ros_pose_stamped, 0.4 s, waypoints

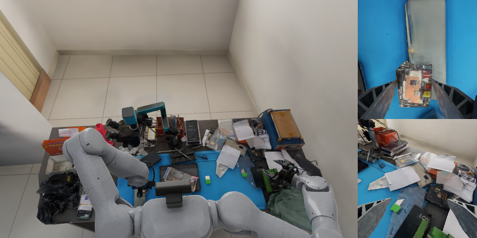R 257 -504 164, 72 40 -58, 50 -87 2, 82. L 239 173 44, 4 3 -100, 7 100 3, 50. Camera -127 -9 1244, 56 -4 -83, -8 -100 -1
right_pose: {position: {x: 0.2568, y: -0.5044, z: 0.1640}, orientation: {x: -0.856, y: -0.235, z: -0.448, w: 0.108}}
right_gripper: {position: 0.0820}
left_pose: {position: {x: 0.2394, y: 0.1725, z: 0.0443}, orientation: {x: 0.036, y: 0.999, z: 0.015, w: 0.017}}
left_gripper: {position: 0.0503}

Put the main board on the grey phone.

left_pose: {position: {x: 0.2052, y: 0.1997, z: 0.0383}, orientation: {x: 0.000, y: 1.000, z: -0.001, w: 0.000}}
left_gripper: {position: 0.0089}
